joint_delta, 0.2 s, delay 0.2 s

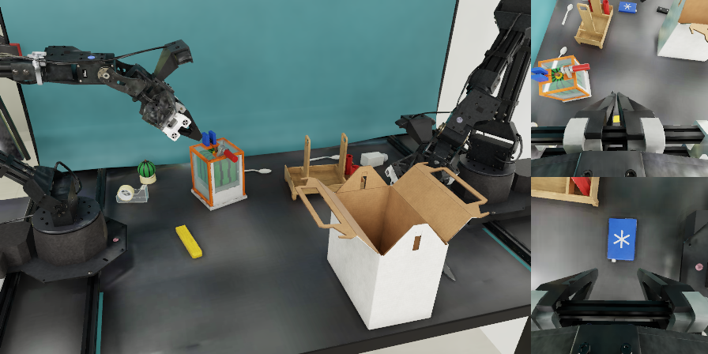R joints 28 -10 55 -31 59 136, -10 -263 72, 46 7 -89, 5 -100 -5, 58. L joints 0 -47 51 9 42 -13, 22 204 253, 11 -70 -71, -99 -15 0, 0. Camera -811 277 627, 84 -21 -49, -24 -97 0

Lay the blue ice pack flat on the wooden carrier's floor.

R493560495499500518501
